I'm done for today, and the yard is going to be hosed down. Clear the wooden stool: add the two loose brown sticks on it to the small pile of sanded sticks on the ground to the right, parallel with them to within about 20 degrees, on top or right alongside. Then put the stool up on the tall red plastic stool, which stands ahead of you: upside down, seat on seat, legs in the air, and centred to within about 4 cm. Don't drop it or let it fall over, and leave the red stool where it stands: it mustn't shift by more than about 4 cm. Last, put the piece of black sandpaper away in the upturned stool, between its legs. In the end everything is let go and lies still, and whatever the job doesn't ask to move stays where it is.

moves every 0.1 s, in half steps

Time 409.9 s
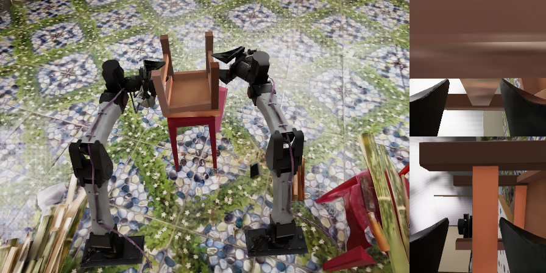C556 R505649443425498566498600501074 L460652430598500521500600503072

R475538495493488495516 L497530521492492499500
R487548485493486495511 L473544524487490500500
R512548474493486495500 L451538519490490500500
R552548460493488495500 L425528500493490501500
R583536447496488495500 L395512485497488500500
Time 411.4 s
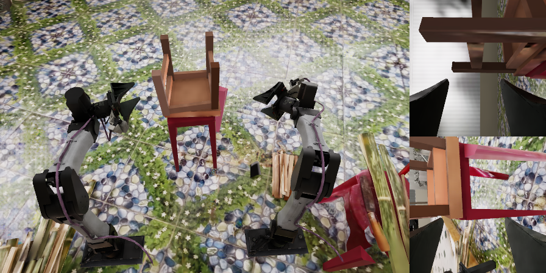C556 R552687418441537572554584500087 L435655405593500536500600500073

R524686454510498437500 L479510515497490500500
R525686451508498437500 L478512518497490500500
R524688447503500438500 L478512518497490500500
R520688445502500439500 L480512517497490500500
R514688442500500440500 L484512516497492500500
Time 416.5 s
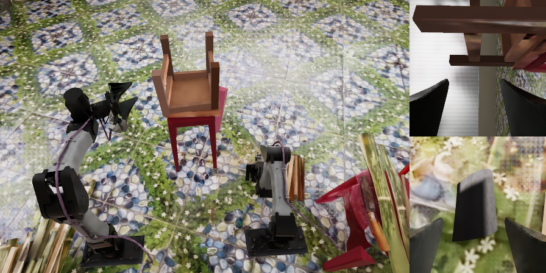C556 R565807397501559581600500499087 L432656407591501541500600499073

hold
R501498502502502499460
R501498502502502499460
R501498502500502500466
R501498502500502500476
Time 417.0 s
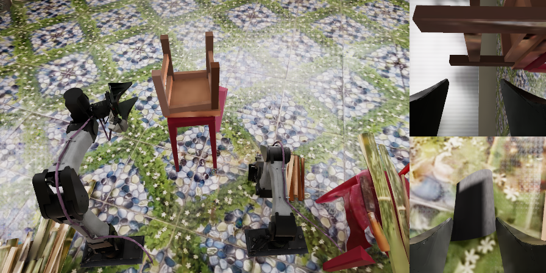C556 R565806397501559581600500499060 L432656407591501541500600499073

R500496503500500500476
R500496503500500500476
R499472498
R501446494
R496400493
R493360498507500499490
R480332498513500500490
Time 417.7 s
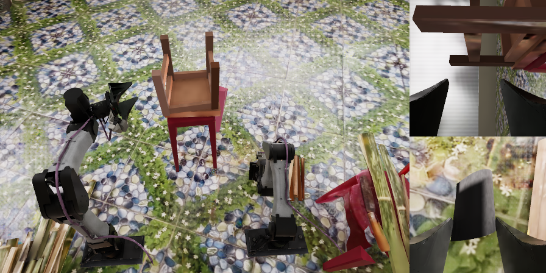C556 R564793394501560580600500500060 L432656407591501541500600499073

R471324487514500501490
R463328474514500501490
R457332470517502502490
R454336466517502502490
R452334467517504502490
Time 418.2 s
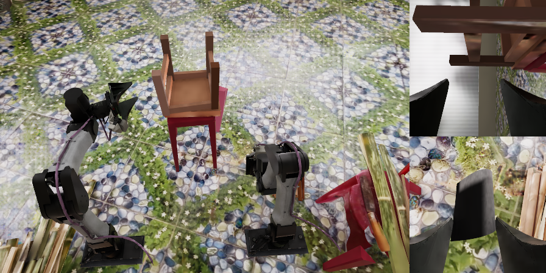C556 R553759387496556583600500505060 L432656407591501541500600499073

R450332471520504502490
R448330478523506502490
R444338482521508503490
R437340490521508503490
R427328508528510506490
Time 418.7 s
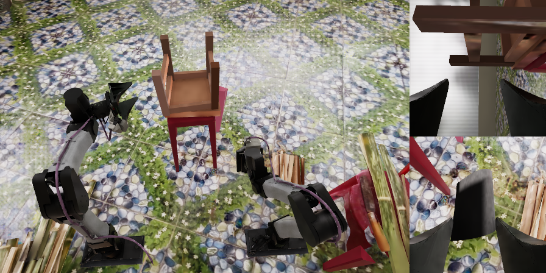C556 R537730379492551586599498511060 L432656407591501541500600499073

R422324515529510507490
R419332518526512507490
R417338519524512507490
R413340520523512509490
R410348522522512508490
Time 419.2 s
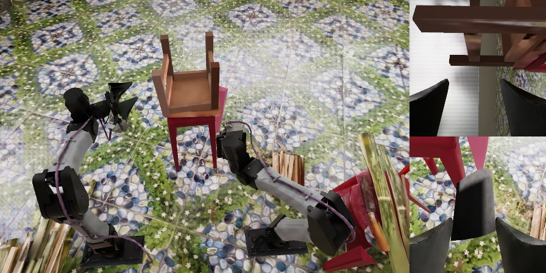C556 R515698381488540591599499513060 L432656407591501541500600499073

R410360522518512506490
R411362521517510504490
R412364526518510506490
R412366528518508506490
R426394561515508503490
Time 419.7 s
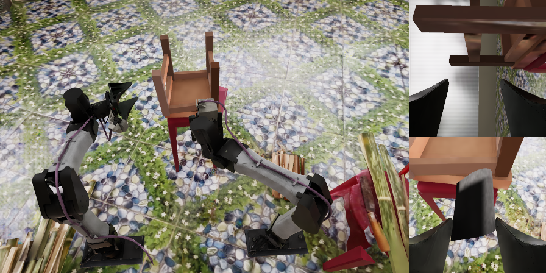C556 R492672386487531594599500514060 L432656407591501541500600499073

R439420589513508503490
R463462613507508499490
R484490625503506495490
R494502624
R490502620
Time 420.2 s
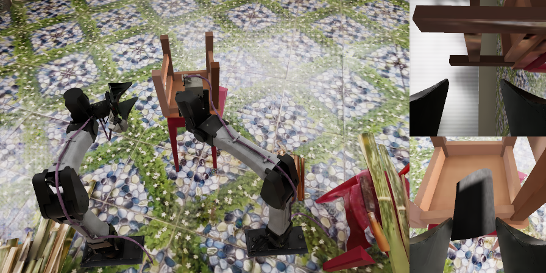C556 R483667409491527596600500509060 L432656407591501541500600499073

R488500611
R488500608
R489506600
R491510593
R494524572
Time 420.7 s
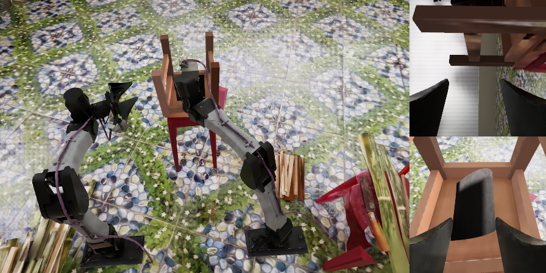C556 R479671429491527596600500509060 L432656407591501541500600499073

R500536557
R503538539
R504534530
R508532522
R511544517496500495490
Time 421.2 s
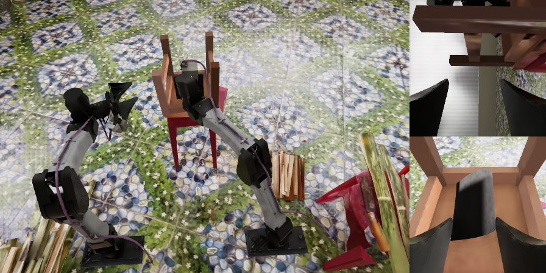C556 R478675435489525596599502510060 L432656407591501541500600499073

R513544515495500494490
R513538513495500494490
R515530511495500494490
R513526510496500495490
R513524510496500495490
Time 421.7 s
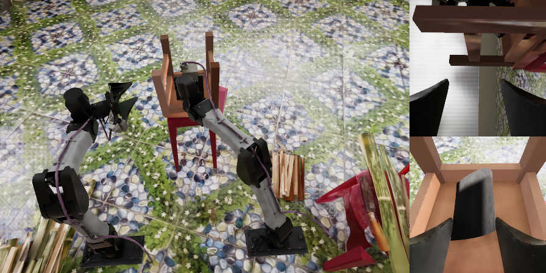C556 R478677436489525596599501511060 L432656407591501541500600499073

R513524510496500495490
R512518508
R507514505
R501510502
R498504501
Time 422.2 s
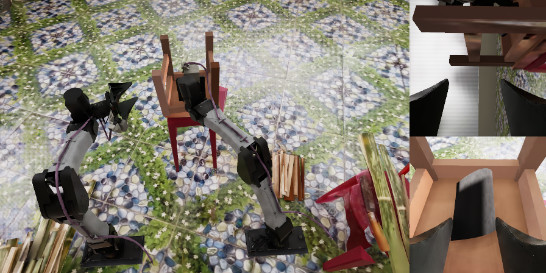C556 R479680437490527596599499511060 L432656407591501541500600499073

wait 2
R500496500
R500494500
R500494500
R500494500
R500494500
R500494500
R500494500
R500496500
R500494500
R500494500
R500496500
R500496500
R500496500
R500496500500500500515
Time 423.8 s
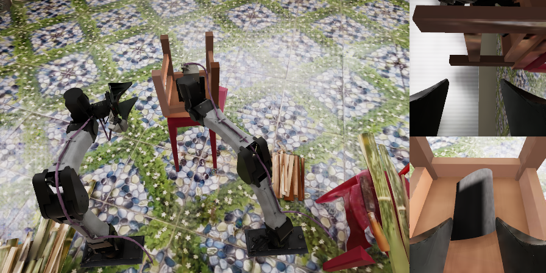C556 R479680437490528596599499511061 L432656407591501541500600499073

R500496500500500500515
R500496500500500500513
R500496500
R500496500
hold
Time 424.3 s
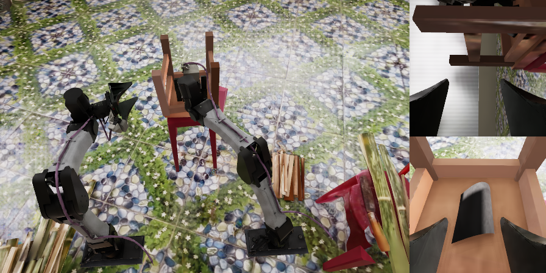C556 R479680437490527596599499511074 L432656407591501541500600499073

R501480489
R501464479
R503440453
R506416435505500503500
R510410396507500505500
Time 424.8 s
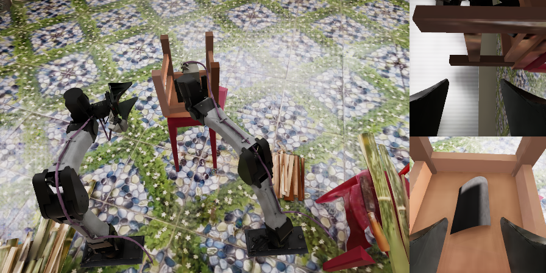C556 R480678432490531594599496512074 L432656407591501541500600499073

R513410362508502506500
R517430357508504506500
R520448367506506508500
R525470386504508505500
R526480399504510505500
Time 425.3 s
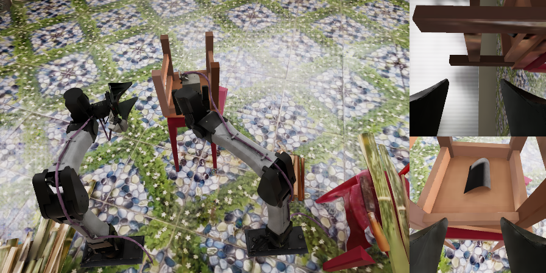C556 R481667407487529595599497514074 L432656407591501541500600499073

R524484413504510505500
R523482421504508505500
R523482437504508505500
R521486447503508503500
R519492464503508503500
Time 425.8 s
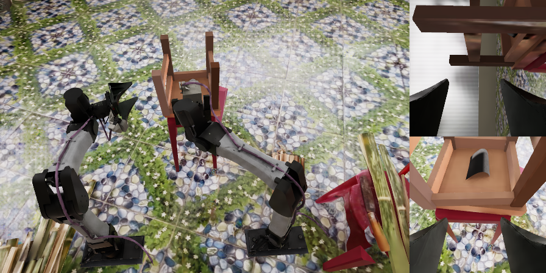C556 R482665396488527595599498513074 L432656407591501541500600499073

R518496475501506502500
R518498480501506502500
R516496482
R516496482
R516494482
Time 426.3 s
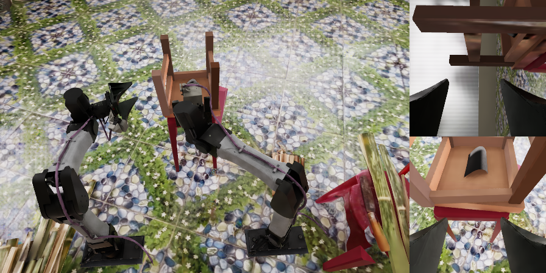C556 R483665394489528596599498512074 L432656407591501541500600499073

R511492485
R506494492
R502500496
R500506500
R499504498
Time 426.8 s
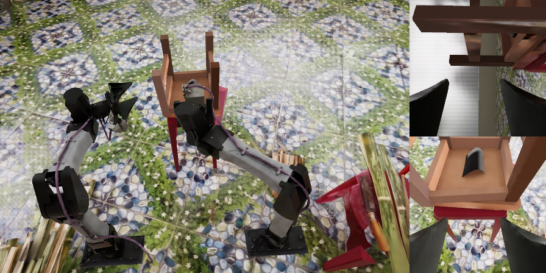C556 R485664393491527596599499510074 L432656407591501541500600499073

hold
hold
hold
hold
hold
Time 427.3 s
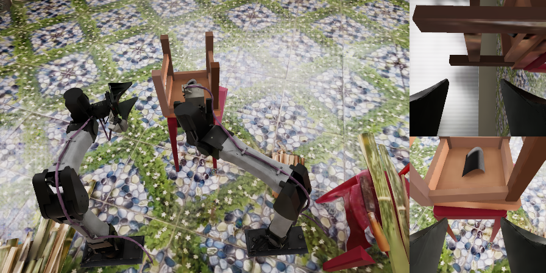C556 R485664393491527596599499510074 L432656407591501541500600499073

hold
hold
hold
hold
hold
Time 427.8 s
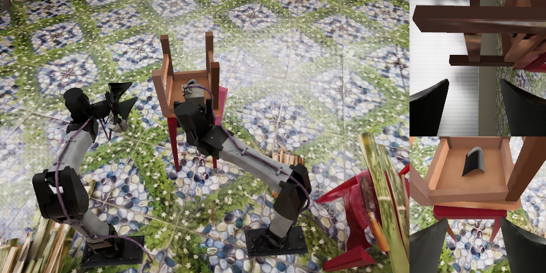C556 R485664393491527596599499510074 L432656407591501541500600499073

hold
hold
hold
hold
hold
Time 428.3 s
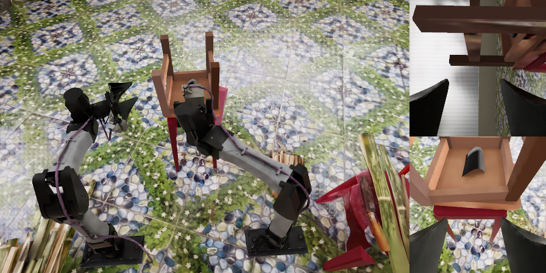C556 R485664393491527596599499510074 L432656407591501541500600499073

done
